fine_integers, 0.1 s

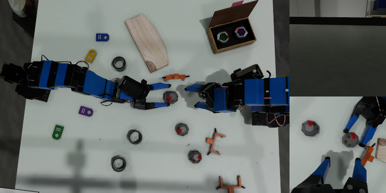R -2 -127 76, -2 37 -93, 73 64 23, 45. L -2 -46 24, -3 -99 -11, 100 -3 -2, 47. Camera -118 1 722, 16 2 -99, 12 -99 0
-227,-12693,7587,-11673,-26867,-4937,4495,-210,-4628,2446,13025,12870,-11851,4668

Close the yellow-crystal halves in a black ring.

-228,-12682,7592,-11674,-26867,-4937,4569,-194,-4993,2303,13012,12849,-11869,4771
